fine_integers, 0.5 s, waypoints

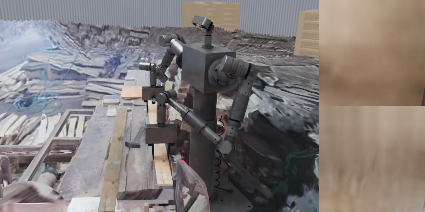R 165 -318 73, 0 -1 -100, 96 -28 1, 66. L 338 290 73, 1 0 -100, -96 27 -1, 66. Camera 854 1673 873, -32 -88 -34, -94 35 0
16524,-31783,7282,25035,18871,-2,6558,33791,28998,7323,-18887,25021,-89,6584

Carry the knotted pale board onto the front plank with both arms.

16408,-31819,6383,25060,18752,58,5026,33796,28930,6349,-18912,25004,-15,4968
